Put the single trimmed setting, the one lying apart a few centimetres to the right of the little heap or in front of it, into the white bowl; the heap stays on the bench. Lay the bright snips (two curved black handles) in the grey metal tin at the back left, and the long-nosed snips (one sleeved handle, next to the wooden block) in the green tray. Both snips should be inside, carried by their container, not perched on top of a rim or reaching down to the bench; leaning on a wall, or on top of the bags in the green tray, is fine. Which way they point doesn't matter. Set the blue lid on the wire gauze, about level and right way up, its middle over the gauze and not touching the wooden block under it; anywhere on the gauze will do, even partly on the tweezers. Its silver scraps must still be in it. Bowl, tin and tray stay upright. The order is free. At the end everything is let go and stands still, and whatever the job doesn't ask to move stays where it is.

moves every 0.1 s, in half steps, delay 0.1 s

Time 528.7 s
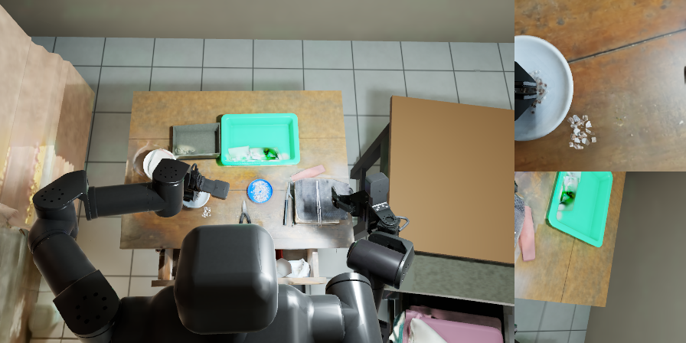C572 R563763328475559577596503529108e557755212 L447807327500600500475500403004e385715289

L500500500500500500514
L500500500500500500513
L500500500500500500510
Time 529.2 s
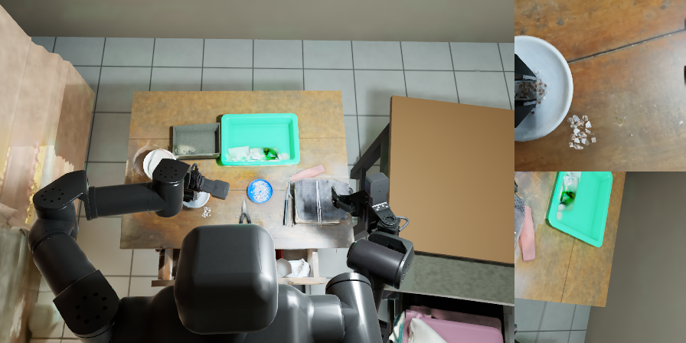C572 R563763328475559577596503529108e557755212 L447807327500600500475500403015e385715289

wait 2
L509478494500510500500
L519456488500522500500
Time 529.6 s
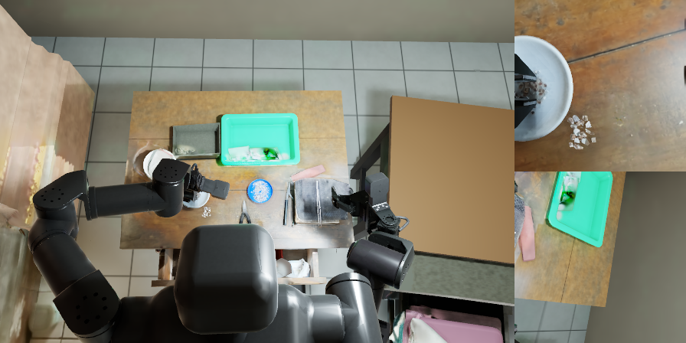C572 R563763328475559577596503529108e557755212 L448806326500600500474500403015e385714289

L537462479500542500500
L547478471502558501500
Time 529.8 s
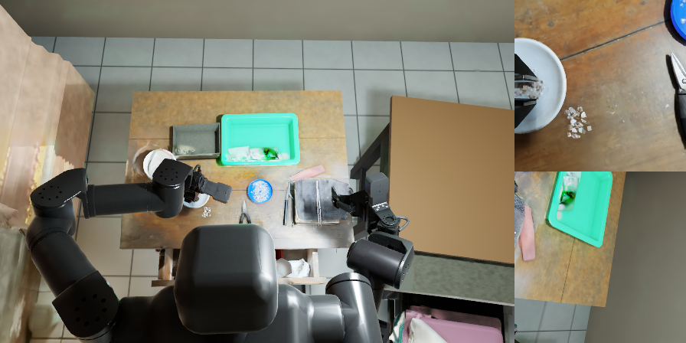C572 R563763328475559577596503529108e557755212 L451802325500600500464500407015e385712290

L553492461499564502540
L553498461499566502540
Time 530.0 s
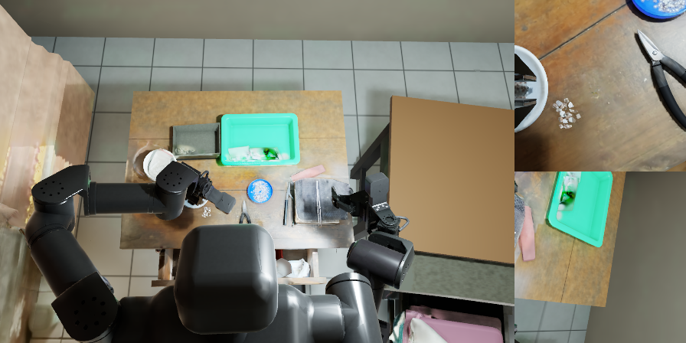C572 R563763328475559577596503529108e557755212 L456801321500600500444500417021e386709293

L554502463499564502533
L551504464499562502514
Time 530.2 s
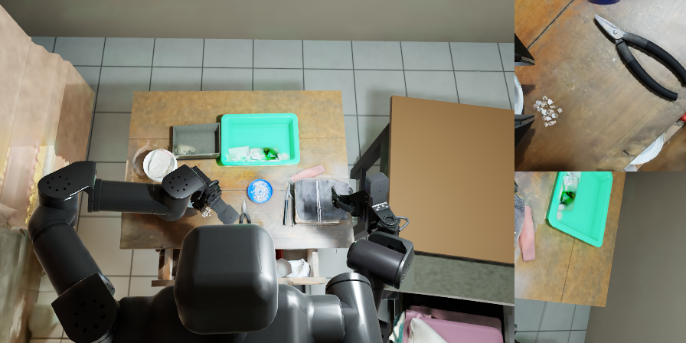C572 R563763328475559577596503529108e557755212 L462801317501600500425500433051e389707295

L553506465502564501505
L552508467502564501500
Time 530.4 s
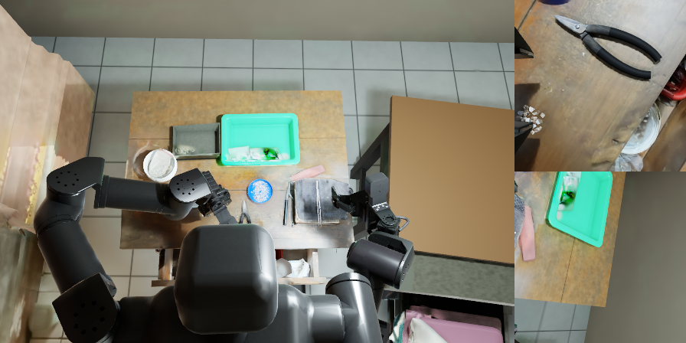C572 R563763328475559577596503529108e557755212 L468801313501600500412501453059e393706298

L554508463499560502500
L557508465499556502500
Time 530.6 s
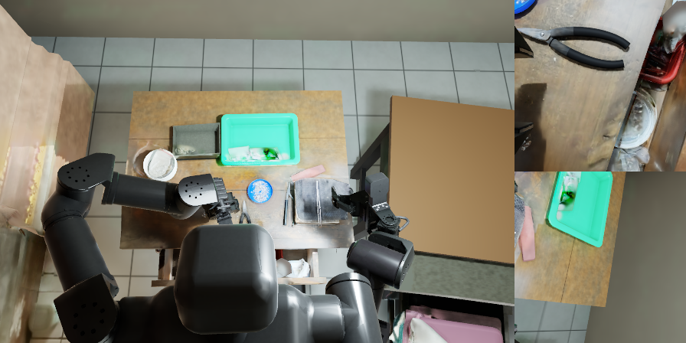C572 R563763328475559577596503529108e557755212 L474802309501600500403501475060e398706301

L564512463502530501500
L568518460502508501500
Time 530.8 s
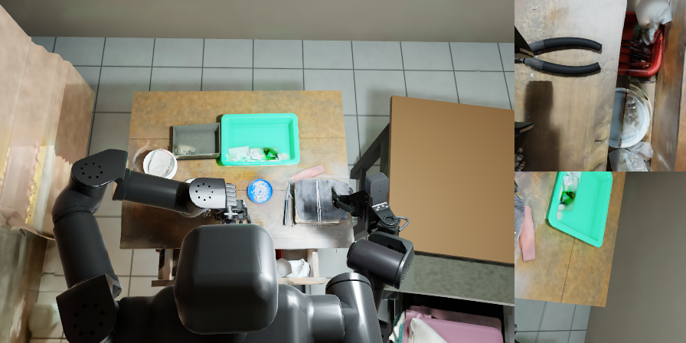C572 R563763328475559577596503529108e557755212 L481803305500600500400500491060e405706303

L550526463
L530528479
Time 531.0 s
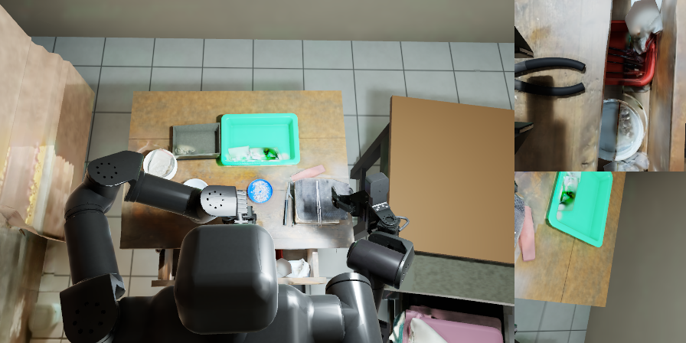C572 R563763328475559577596503529108e557755212 L487805301500600500400500494060e410709304

L509518494
L502506497
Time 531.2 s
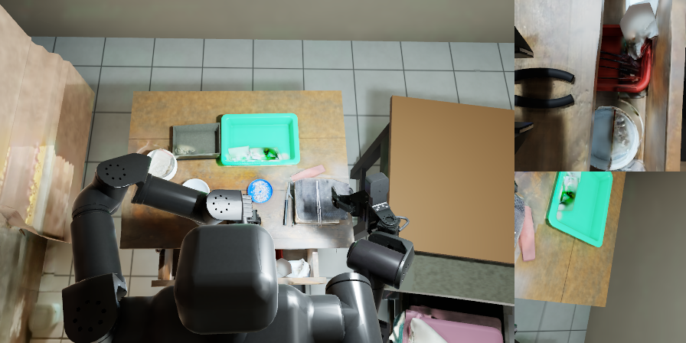C572 R563763328475559577596503529108e557755212 L489807300500600500400500494060e413711304

hold
hold
